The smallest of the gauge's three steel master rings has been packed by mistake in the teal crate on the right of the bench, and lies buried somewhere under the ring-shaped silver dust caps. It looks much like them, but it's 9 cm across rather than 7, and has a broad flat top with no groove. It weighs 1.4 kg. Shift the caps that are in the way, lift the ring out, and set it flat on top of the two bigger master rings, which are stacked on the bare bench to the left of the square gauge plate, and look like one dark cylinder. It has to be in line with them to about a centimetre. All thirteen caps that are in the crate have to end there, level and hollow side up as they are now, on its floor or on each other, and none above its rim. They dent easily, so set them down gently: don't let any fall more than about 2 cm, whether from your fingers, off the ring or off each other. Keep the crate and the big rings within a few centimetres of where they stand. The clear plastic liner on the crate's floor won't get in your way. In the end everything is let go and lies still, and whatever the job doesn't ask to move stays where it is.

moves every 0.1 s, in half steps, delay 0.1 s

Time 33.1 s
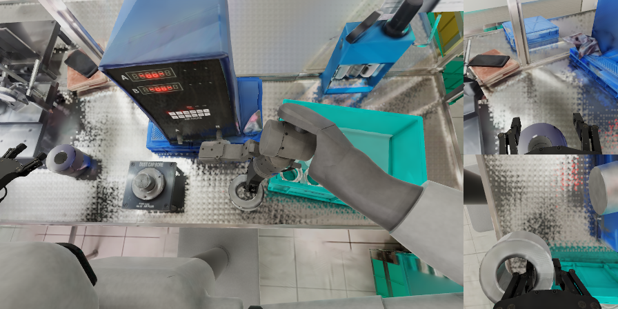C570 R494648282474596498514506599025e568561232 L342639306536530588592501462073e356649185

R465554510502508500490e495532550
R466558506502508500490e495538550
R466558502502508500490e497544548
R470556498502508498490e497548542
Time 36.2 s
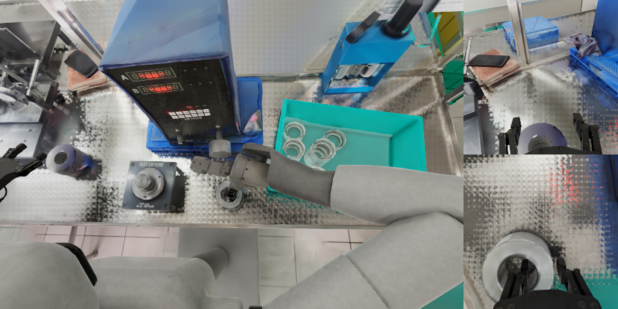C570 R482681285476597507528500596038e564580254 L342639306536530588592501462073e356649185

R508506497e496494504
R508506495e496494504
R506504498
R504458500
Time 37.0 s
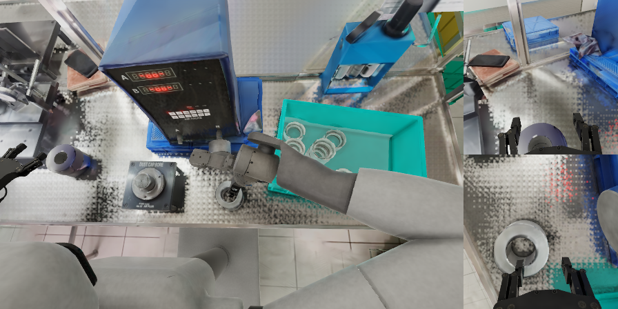C570 R486666285475597507530501595060e568576245 L342639306536530588592501462073e356649185

R571408547507516512500
R569408547507514512500
R569408547507514514500
R569408545507514514500
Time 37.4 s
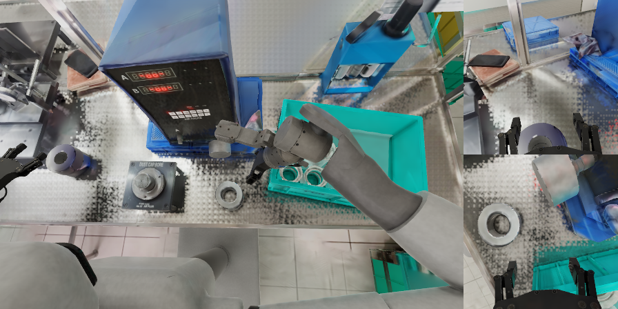C570 R501648294469594513538500592071e575579228 L342639306536530588592501462073e356649185

R569408545507514514500
R540444529505508508500
R511480513
hold
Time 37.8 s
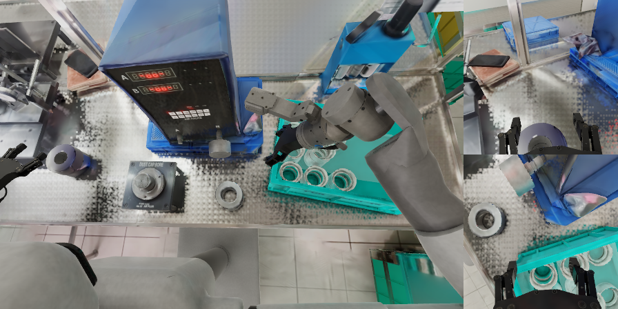C570 R512634300464592518545500589071e577583221 L342639306536530588592501462073e356649185

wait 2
L506500504e498500504
L525498512500506498500e497504512
L554494524502516494500e492506527
L581488536501522492500e485508539
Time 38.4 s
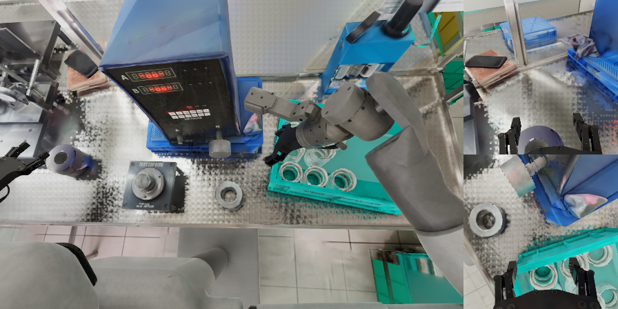C570 R512634300464591518545500589071e577583221 L345638308539530587591500459073e355649187

L603484541499528492500e482510551
L625480541499534492500e480508562
L641474536500540494500e477506570
L654472527498544496500e475502576
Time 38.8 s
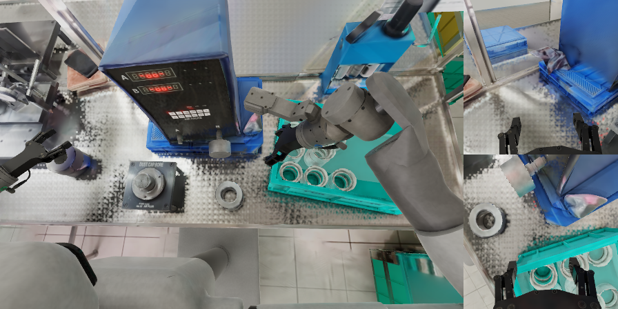C570 R512634300464591518545500589071e577583221 L367636316558527577581494441073e352651197

L659472515498544500500e476496582
L660476499496546504500e476490582
L653482483492548507500e474480584
L642488472491546513500e472472584
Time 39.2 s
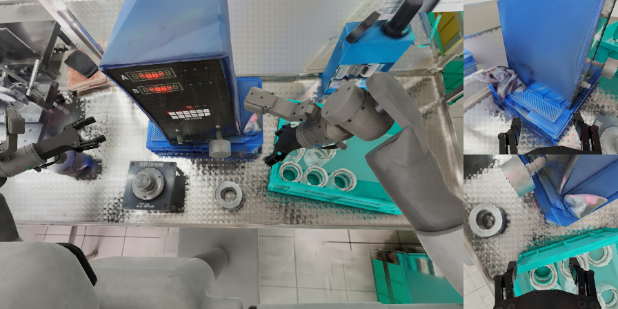C570 R512634300464591518545500589071e577583221 L395632318577529557562492422073e348650211

L628498461489542517500e473466580
L611508450489540521500e475462574
L588520446488536523500e477456568
L568528445488532525500e476454560
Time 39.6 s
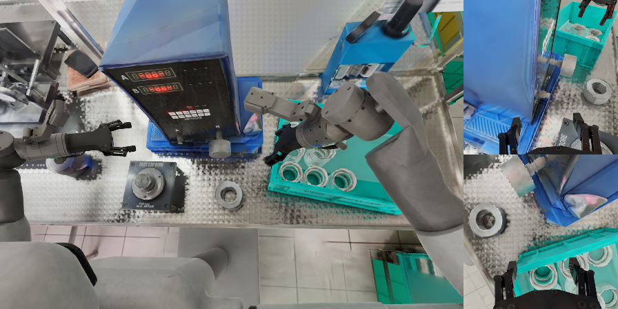C570 R512634300464591518545500589071e577583221 L423632309586544526534489406073e342643229

L550534444488528527500e478452552
L532536448488522527500e479452544
L517536453488518525500e483454537
L507536459488514525500e484458529
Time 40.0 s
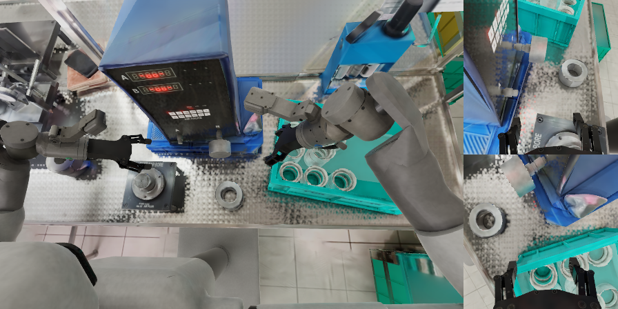C570 R512634300464591518545500589071e577583221 L432639298579560506519485403073e338634238

L500532468489510521500e488462525
L494524474493508517500e489470517
L493518480495506512500e493478511
L495512490497502508500e494486506
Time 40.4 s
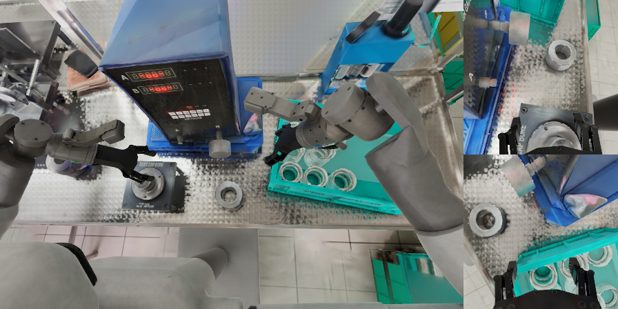C570 R512634300464591518545500589071e577583221 L432645292571571496514480403073e335627243

L498506496e498494504
hold
hold
hold
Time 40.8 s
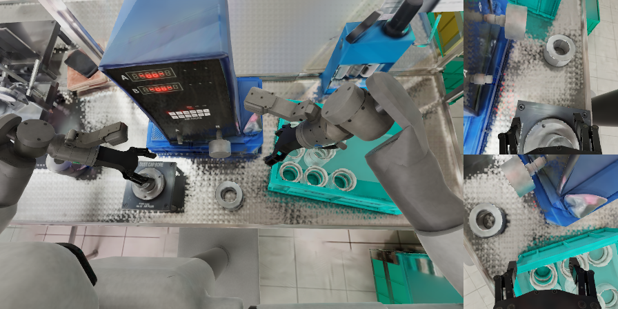C570 R512634300464591518545500589071e577583221 L432646291569572495515479403073e335626244

hold
L506500500500502500500e502500506
L524498496500506498500e509502517
L550496493502512496500e522504535
L573494487502518494500e534504552
L593492480504524494500e547498567
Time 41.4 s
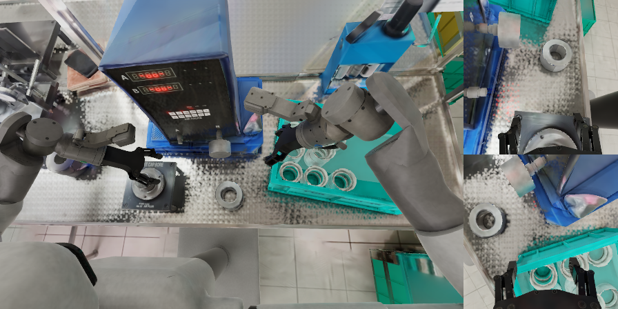C570 R512634300464591518545500589071e577583221 L439646290570571491509480402073e338626249

L606494471506530498500e558490580
L611498458506534502500e568478587
L611506448509536507500e574464591
L602518443513536513500e582448588
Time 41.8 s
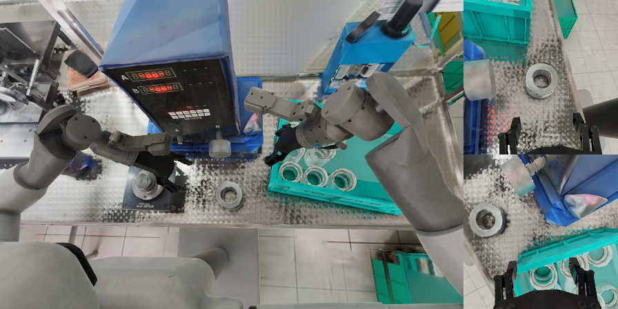C570 R512634300464591518545500589071e577583221 L457646284568571481491482402073e348624262

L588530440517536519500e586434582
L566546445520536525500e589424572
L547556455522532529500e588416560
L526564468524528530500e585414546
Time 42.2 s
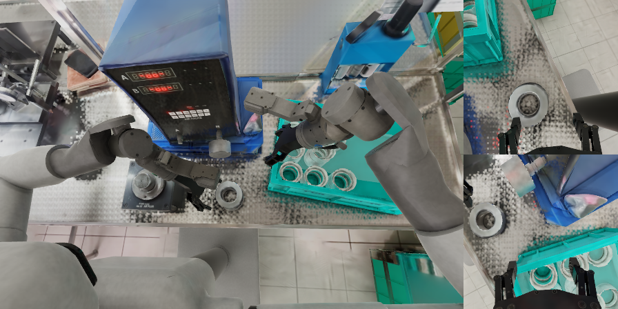C570 R512634300464591518545500589071e577583221 L476653271550582474466491406073e367610279

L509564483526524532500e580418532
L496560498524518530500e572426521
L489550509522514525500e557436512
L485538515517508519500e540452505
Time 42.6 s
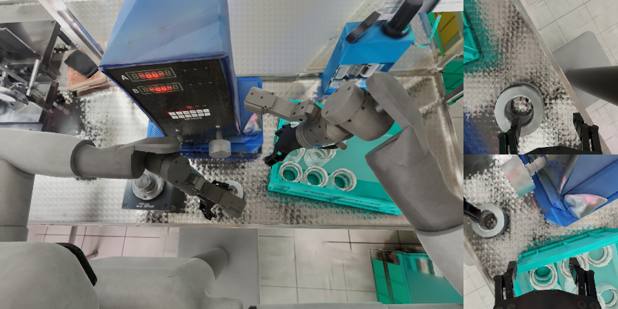C570 R512634300464591518545500589071e577583221 L478664268530593481454497411073e381596285

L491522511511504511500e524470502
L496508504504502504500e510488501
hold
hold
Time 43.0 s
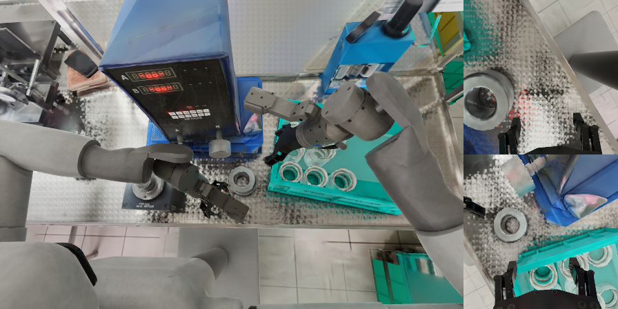C570 R512634300464591518545500589071e577583221 L476669270521597488451500413073e386590286

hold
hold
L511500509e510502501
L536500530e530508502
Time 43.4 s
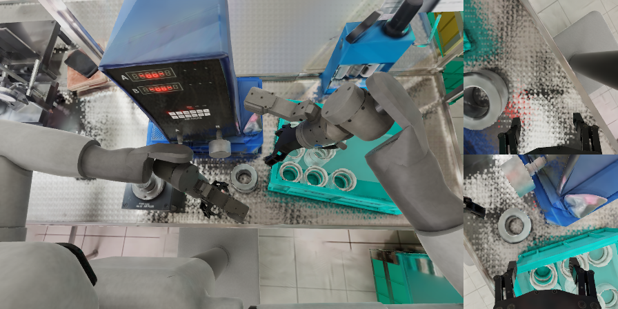C570 R512634300464591518545500589071e577583221 L477669270521597488450500413073e387590286

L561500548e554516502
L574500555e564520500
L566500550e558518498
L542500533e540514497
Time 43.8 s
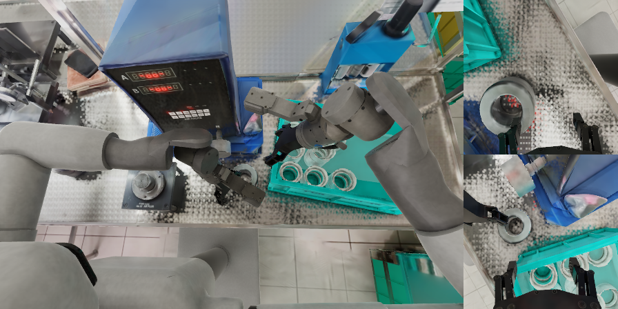C570 R512634300464591518545500589071e577583221 L488670280521597488450500413073e396592286

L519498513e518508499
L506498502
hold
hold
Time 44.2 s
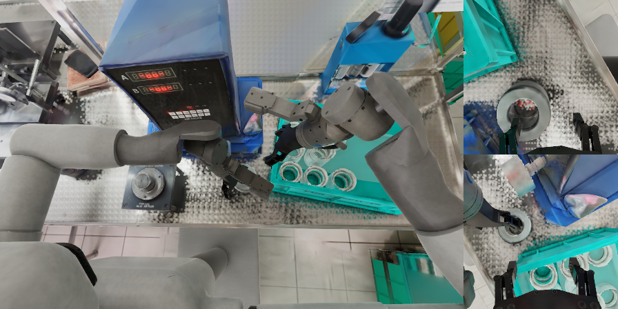C570 R512634300464591518545500589071e577583221 L491670283521597488451500413073e400594286

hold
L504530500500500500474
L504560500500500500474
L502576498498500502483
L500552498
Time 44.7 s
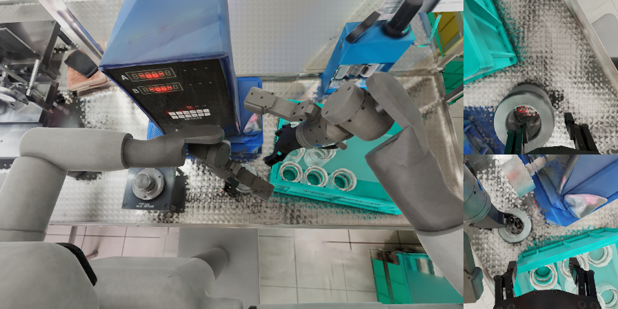C570 R512634300464591518545500589071e577583221 L492677283522597488450500413049e401597286

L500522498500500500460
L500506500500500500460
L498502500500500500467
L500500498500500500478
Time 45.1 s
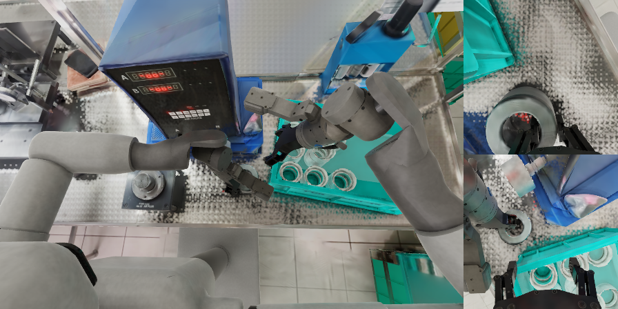C570 R512634300464591518545500589071e577583221 L492681283521597488451500413024e401601286

L500500498500500500478
L500502498500500500478
L500494498
L500486498
L469452484
L440418474
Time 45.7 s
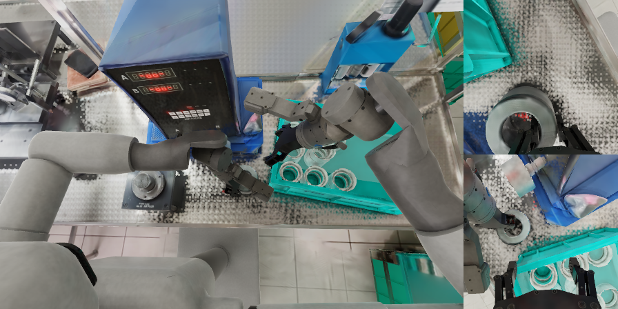C570 R512634300464591518545500589071e577583221 L490680282520597487451499413023e400599286

L432398475
L436396476e424430497
L434398475e425424489
L432400479506502496490
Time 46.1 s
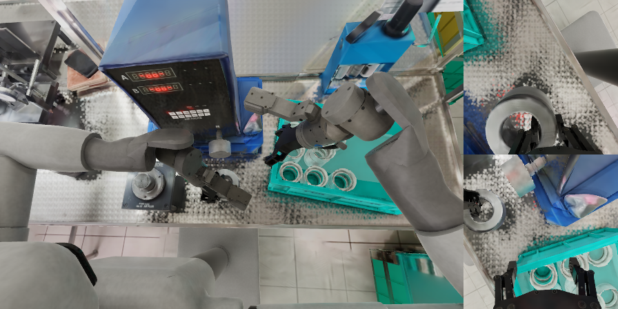C570 R512634300464591518545500589071e577583221 L475664274519597486451497413023e385589286

L432400479506502496490
L432400475
L463436489e454444473
L494472506506498498490e485466487
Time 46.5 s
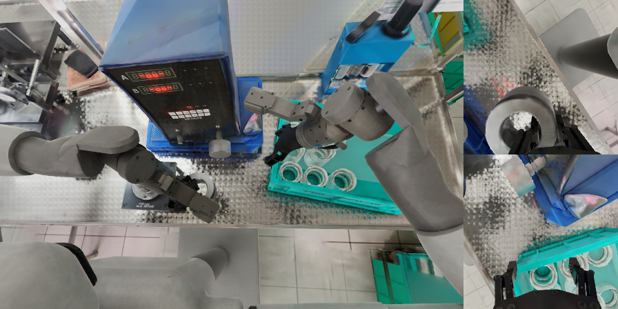C570 R512634300464591518545500589071e577583221 L462648268519597486450497414023e371579282

L503490512
L505492508
L505492508
L505492508
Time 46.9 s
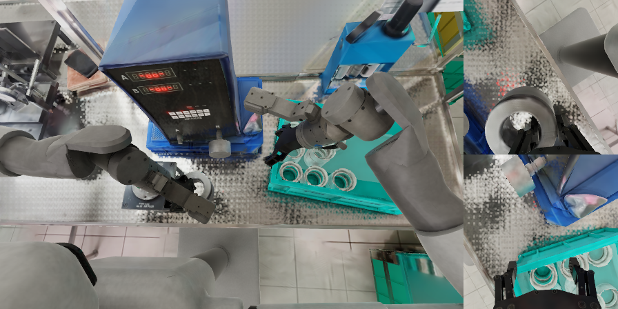C570 R512634300464591518545500589071e577583221 L460645268520597487451499413023e370575280

L504494506
L504494504
L502496502
hold
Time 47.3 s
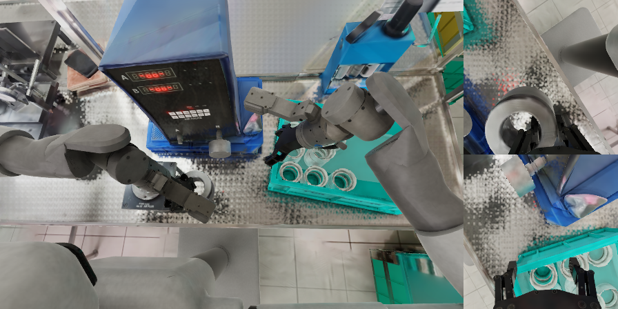C570 R512634300464591518545500589071e577583221 L461644269520597488451500413023e369575280

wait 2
L491498509500498500490e488500497
L466494528500488500490e461502485
L431490551500476500490e426506469
L398490565498466500490e398510451
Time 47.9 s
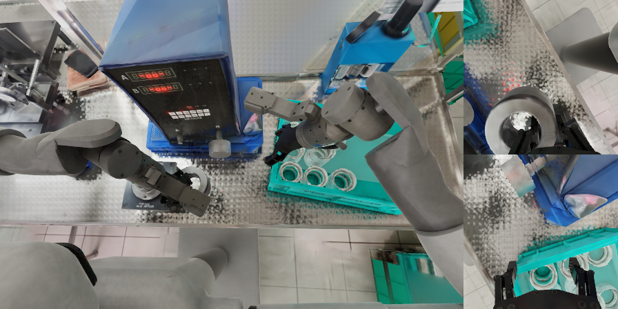C570 R512634300464591518545500589071e577583221 L459643271521597489453500412023e367575279

L378490565496460500490e385516432
L369492553496456498490e386520418
L370496537496458498490e397522409
L383498520494462498490e416522412
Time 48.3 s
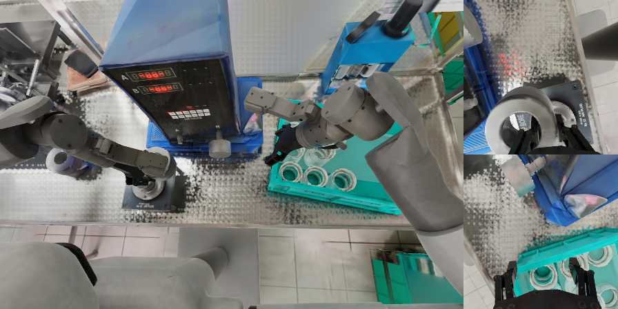C570 R512634300464591518545500589071e577583221 L432641285525597495482499402023e343578265

L410500506494470498490e439520426
L446502500496482498490e465514452
L478502496498494500490e487506481
L496502494
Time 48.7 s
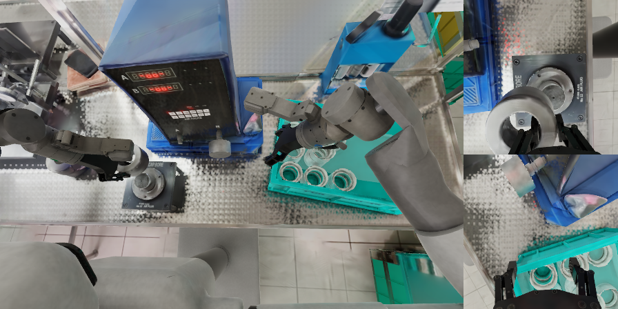C570 R512634300464591518545500589071e577583221 L417640288527596497500497400023e332582252

L500502496
hold
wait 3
L492502507500494496490e493508492
L466506530499480492490e478526469
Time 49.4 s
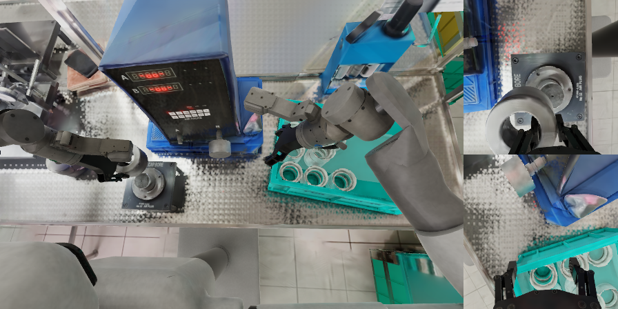C570 R512634300464591518545500589071e577583221 L416641288527596497500497400023e331583250

L424512561499460486490e464546440
L371526579499442486490e454554409
L316542571499432492490e456548383
L270550542498426500490e465532366
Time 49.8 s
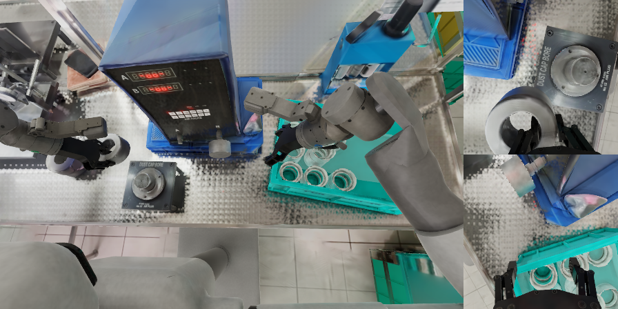C570 R512634300464591518545500589071e577583221 L397644300534594506530496405023e325590237

L250550505497426508490e478510363
L260540473495436514490e492492378
L305524457495452516490e500484408
L379510462495470510490e504482444
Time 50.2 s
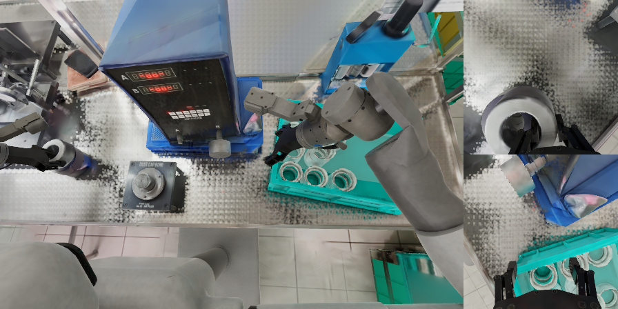C570 R512634300464591518545500589071e577583221 L349654300520596518571498429023e320593213

L453502483498488504490e502490478
L494500496
L502496502
hold
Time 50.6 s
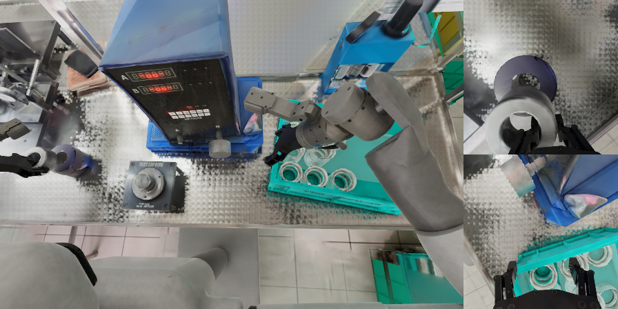C570 R512634300464591518545500589071e577583221 L338655297516597518577500436023e320591207

hold
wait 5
L517518517
L533536536
L545546541
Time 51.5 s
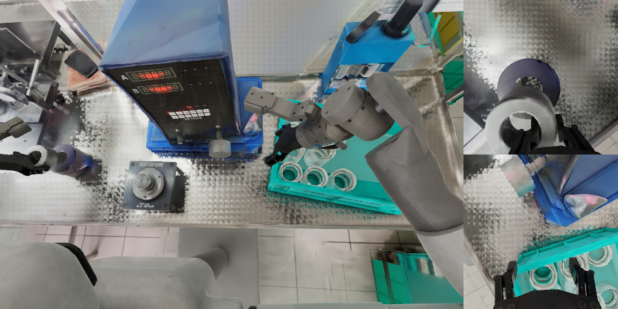C570 R512634300464591518545500589071e577583221 L339656300515597520577501437023e320591209

L526536522
L506526504
L500516498498500500524
L502508498498500500524
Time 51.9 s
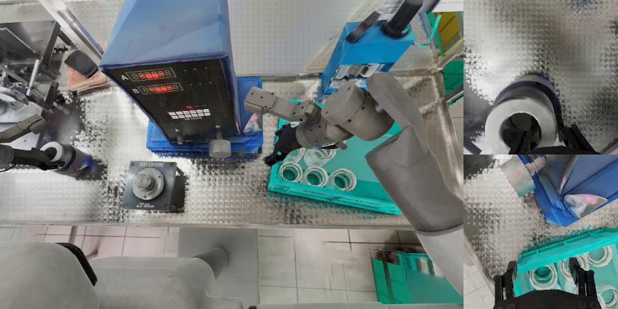C570 R512634300464591518545500589071e577583221 L344661304515597519577501436024e320593214

L502506496498500498520
L503512492496500498505
L503512492
L503512492
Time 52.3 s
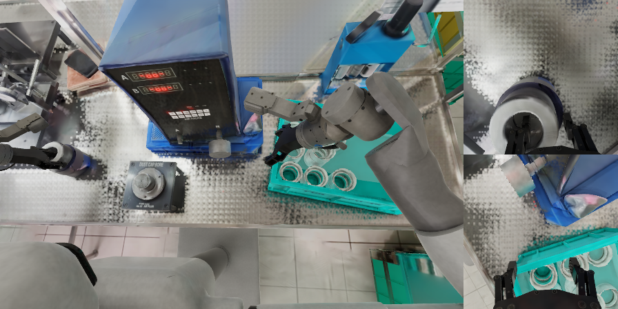C570 R512634300464591518545500589071e577583221 L344661305515597521577501436046e320593214

L501510492
L502466494
L500420496
L481398483504500500527
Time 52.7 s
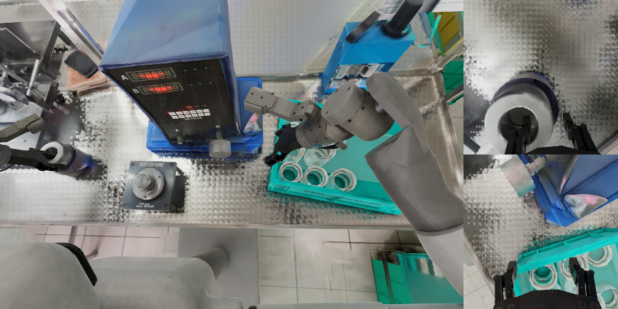C570 R512634300464591518545500589071e577583221 L344657303516597517577499436046e320592214

L463402460504500500527
L468444468500498502517
L485474481e505460486
L493494492
